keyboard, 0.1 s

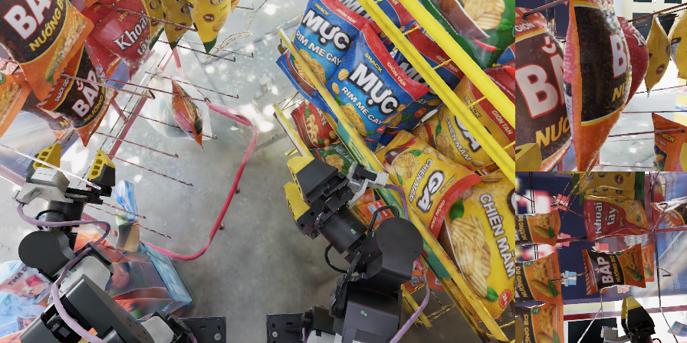R 65 537 183, -64 7 76, 3 100 -6, 94. L -319 620 257, 15 -20 97, 99 -2 -15, 79. Camera 1427, 2 94 34, 100 -2 0

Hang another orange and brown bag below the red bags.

L> a1 r5 w14
